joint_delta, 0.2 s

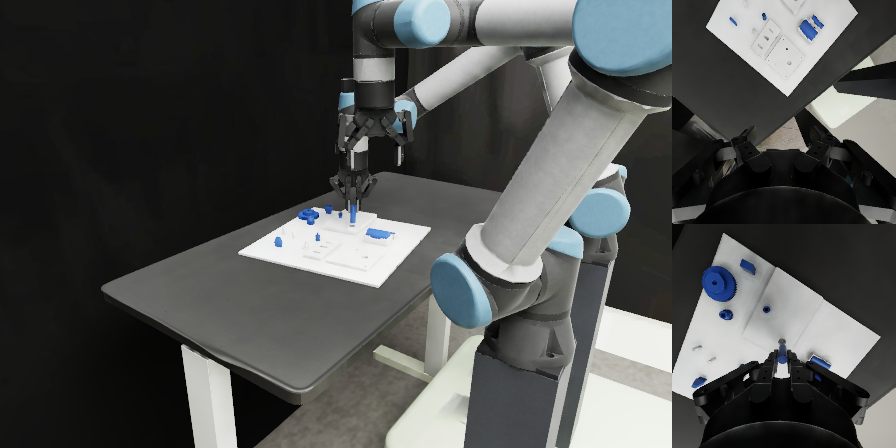R joints -169 -68 103 -125 -90 63, 547 -6 83, 0 0 -100, -79 -62 1, 14. L joints -203 -116 117 -89 -90 19, 326 254 288, -4 1 -100, -67 -74 2, 85. Camera -154 1055 527, 54 -76 -37, -81 -58 0

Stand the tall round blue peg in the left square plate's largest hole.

R517482502514500518486
